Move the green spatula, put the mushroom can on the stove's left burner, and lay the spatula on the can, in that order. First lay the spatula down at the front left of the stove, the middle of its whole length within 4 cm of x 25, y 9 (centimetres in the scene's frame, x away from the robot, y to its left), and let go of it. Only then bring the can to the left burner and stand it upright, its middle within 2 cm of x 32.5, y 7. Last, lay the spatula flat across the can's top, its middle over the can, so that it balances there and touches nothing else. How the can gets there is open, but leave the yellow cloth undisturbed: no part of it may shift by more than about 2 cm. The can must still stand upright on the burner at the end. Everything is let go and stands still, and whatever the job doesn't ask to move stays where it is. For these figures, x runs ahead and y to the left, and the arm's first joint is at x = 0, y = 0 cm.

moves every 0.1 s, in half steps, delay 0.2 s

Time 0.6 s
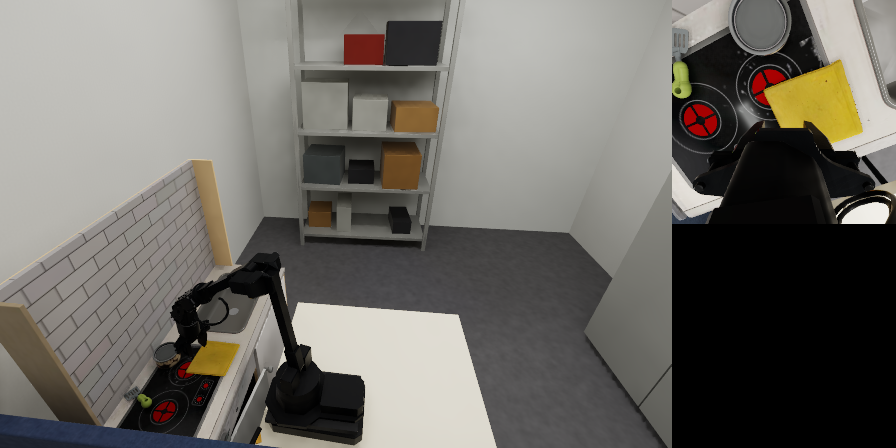C530 R404683395493600501446497416037

R462514465
R462514465501496498500
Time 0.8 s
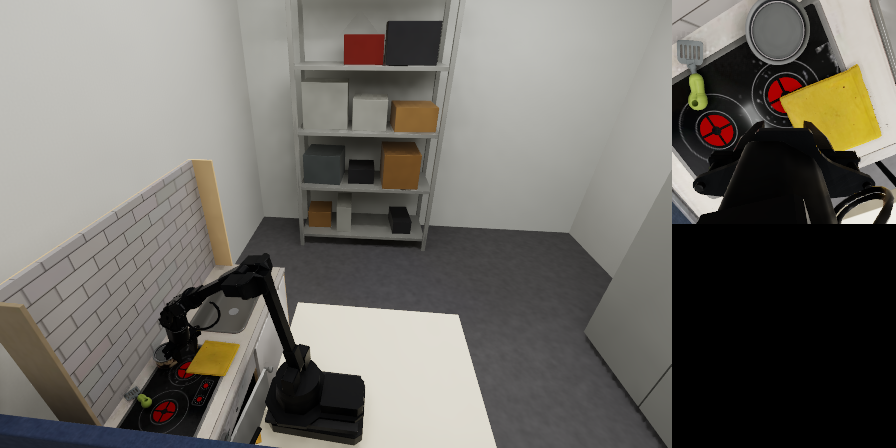C530 R397684390495600501444498417037

R451514459501504498500
R444520450501504496500
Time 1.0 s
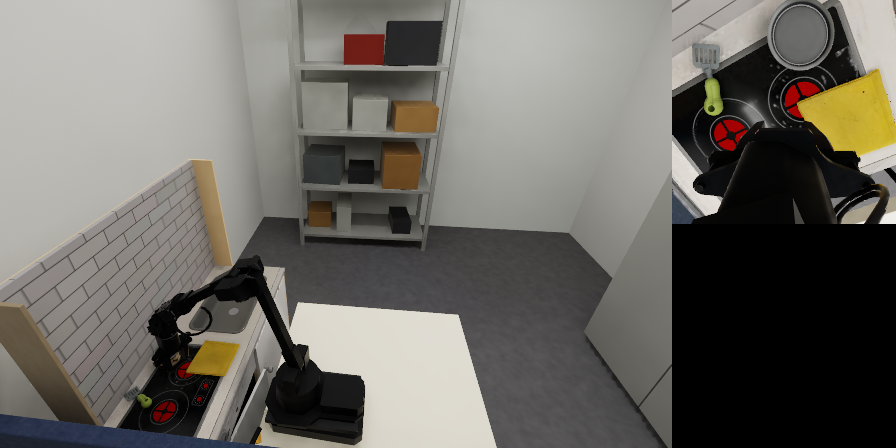C530 R395685388496600500442498418037

R447522448500500494500
R453520455500500496500
